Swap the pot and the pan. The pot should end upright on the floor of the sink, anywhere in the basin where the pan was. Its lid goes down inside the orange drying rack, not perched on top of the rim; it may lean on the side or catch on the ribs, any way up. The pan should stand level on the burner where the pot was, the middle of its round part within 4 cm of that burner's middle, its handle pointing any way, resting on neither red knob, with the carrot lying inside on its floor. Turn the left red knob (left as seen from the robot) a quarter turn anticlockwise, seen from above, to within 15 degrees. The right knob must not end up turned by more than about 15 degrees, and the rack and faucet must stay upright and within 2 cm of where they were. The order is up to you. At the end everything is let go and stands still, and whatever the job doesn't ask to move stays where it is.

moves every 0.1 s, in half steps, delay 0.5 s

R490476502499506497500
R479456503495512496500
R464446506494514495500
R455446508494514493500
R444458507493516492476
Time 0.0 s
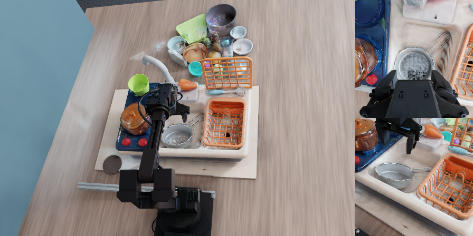C557 R447700368486599507401486501056

R437470509493516492476
R430484508492514494486
R432494509492512494500
R456498504494506495500
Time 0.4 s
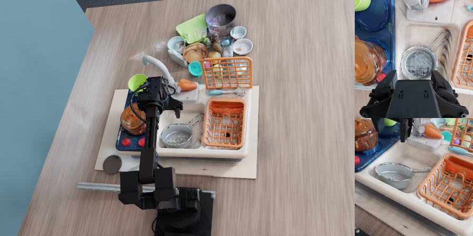C557 R443692369489599505401489509056

R463502505494506495500
R459504503492512494500
R454504503494508495500
R471504502495504496500
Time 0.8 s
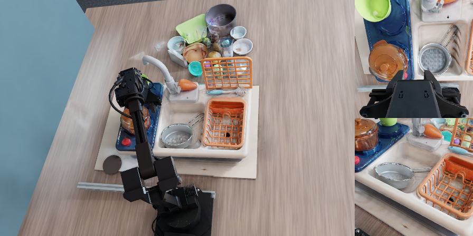C557 R432684371493600505403492521033

R482514501495504498500
R485522500495504498500
R485522500495502498500
R487522499495502498500
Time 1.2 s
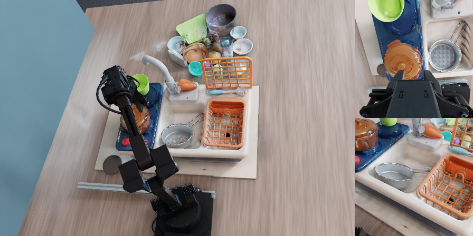C557 R424683372495600503404495527032

R489522500495504496500
R487522499497504497500
R488524497
R493520497
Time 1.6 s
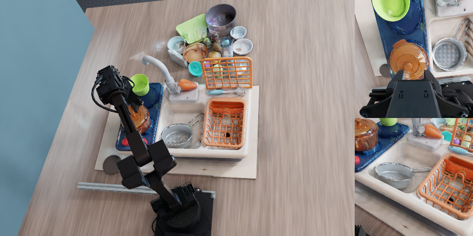C557 R421684373496600502404496529032

R495514498495502498500
R493510497
R495510498
R495508498
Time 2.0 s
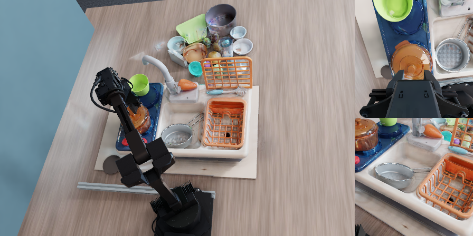C557 R419686373496600502405496530032

R495508496
R495506496
R496504498
R498504499
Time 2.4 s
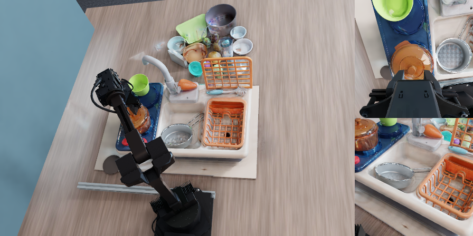C557 R419688373497600502405496530032

hold
hold
hold
R502510501
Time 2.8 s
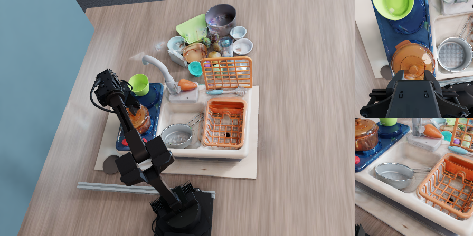C557 R418688373497600501405497530032

R504520502
R505526502
R505526502
R504516502500500500468
R504506502500500500468
R503500503502500501482
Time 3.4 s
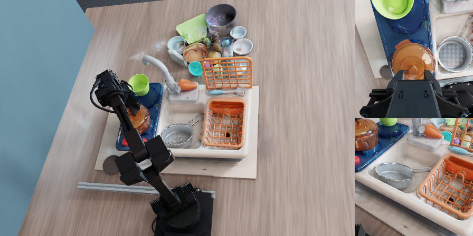C557 R418690373497600500405498531032

R503500503500500500487
R501500503500498500487
R503500503502500501487
R502482501
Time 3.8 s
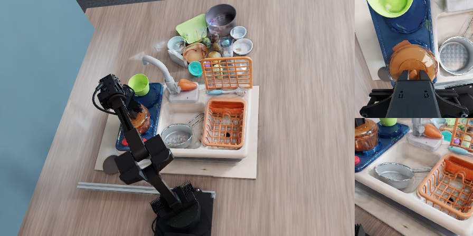C557 R418693373498600500405498530016

R499462502
R499450502
R499444502
R500464500
R499482502
R500494500
R501492498
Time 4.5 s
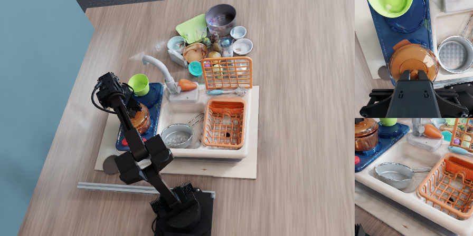C557 R418691373498600499405499531014

R501492498
R501492498
R500496500
hold
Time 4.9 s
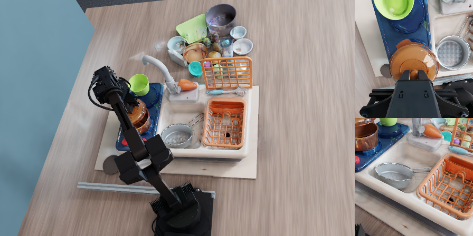C557 R418686373498600499405499531014

hold
R527502495502502495490
R552506491505506489490
R569508488506508487490
R574510487506508487490
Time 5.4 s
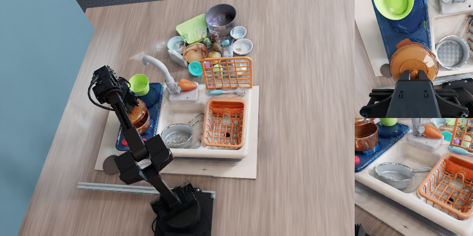C557 R418686373498600499405499531014

R574512487506506487490
R574512487507504485490
R574512487507506485490
R572512487506504487490
R574512487506504487490
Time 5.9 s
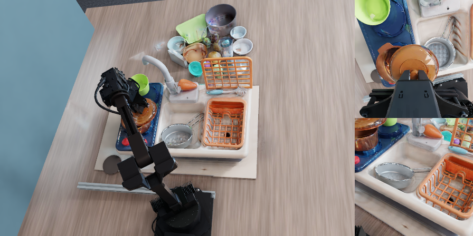C557 R428686371506600501407505537014

R572512487506504487490
R572512487507506485490
R572510487507504485490
R572512487506504487490
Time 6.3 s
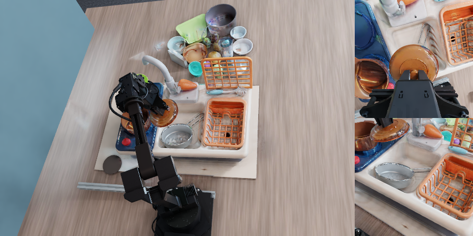C557 R443688369516599504411512543014

R572512487506506487490
R571516484505504485490
R569520483504504486490
R554538487502502490490
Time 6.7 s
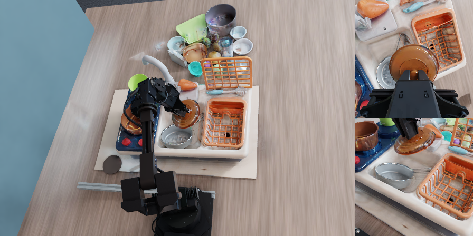C557 R457690366526596508415519549014

R542554490501502492490
R519540493
R507540494
R502548496
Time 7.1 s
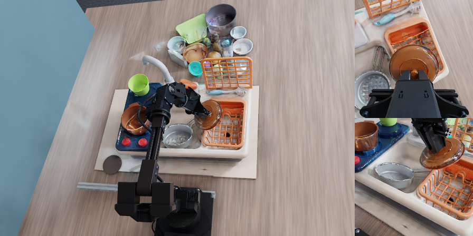C557 R472692364536593510420524555014

R501552494
R502534496
R502528496
R501528498
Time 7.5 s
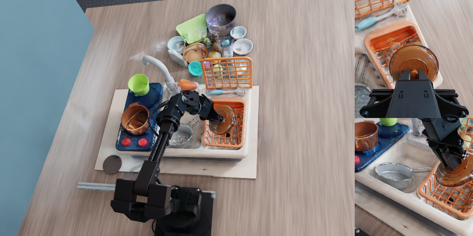C557 R479698362541590513422527557014

R502528496
R502524496
R499522497
R499522497
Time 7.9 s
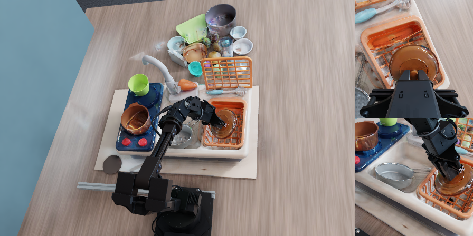C557 R479705362541590513422527556014

R500524496
R500522496
R500516496498500499516
R501508498498500499516
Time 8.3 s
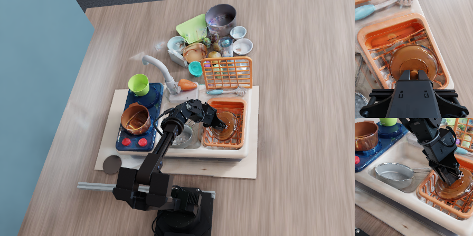C557 R479709362541590513422527556014

R499508497499500502513
R499508497
R499508497
R500508496
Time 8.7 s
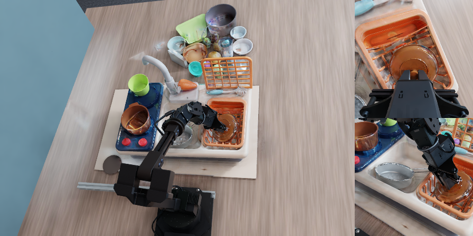C557 R479711362541590513422527556014

R499506497
R499504497
hold
hold
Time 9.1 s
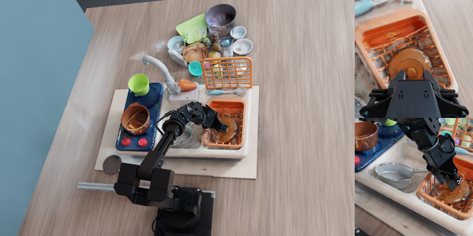C557 R479712363541590513422528556029

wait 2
R496476498489502510500
R492452499478504523500
R487444505476502529500
R481450507476502529500
R464472506476500529500
R453488507475500530500
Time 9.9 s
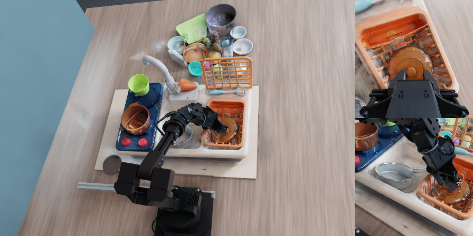C557 R479712362540591510422528556029

R443502505473498530500
R435508508475498530500
R437512504476496529500
R448512503480498524500
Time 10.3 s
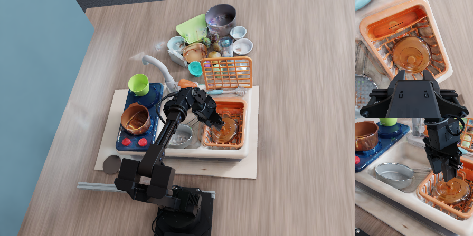C557 R476704361521597492421522557029

R459508503485498519500
R474504504491498511500
R482508501497496507500
R485510495498498505500
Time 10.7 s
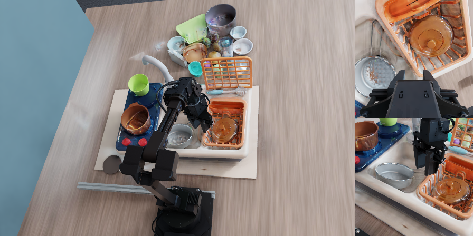C557 R465706361500597474419515556029

R486512496
R486512496498496505500
R486512496498498505500
R486512496
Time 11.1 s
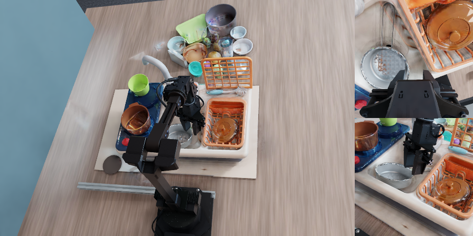C557 R459708362489593466418511556029

R486512496498498504500
R488510497
R492504499
R494502499
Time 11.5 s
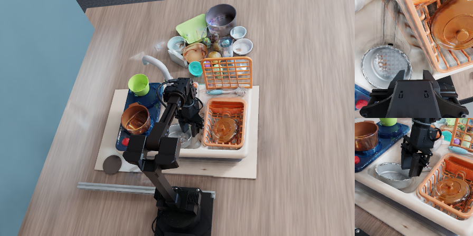C557 R457710361487592464417510556029

R493500501
R493500501
R493500501
R493500501
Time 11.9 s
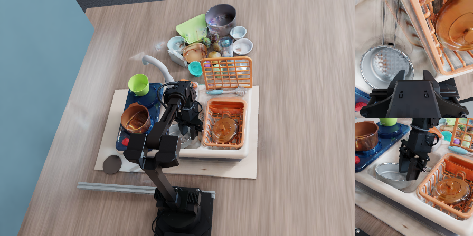C557 R456713360485592463417509556029

R497498501
hold
hold
hold
R498512495
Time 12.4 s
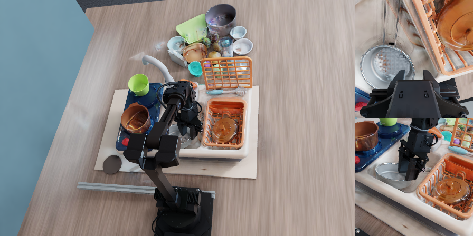C557 R456713360485592463417509555029

R498522490
R497526488
R497528488497500501500
R497516492497500501471
R500506496497498501471
R500500500500500500484
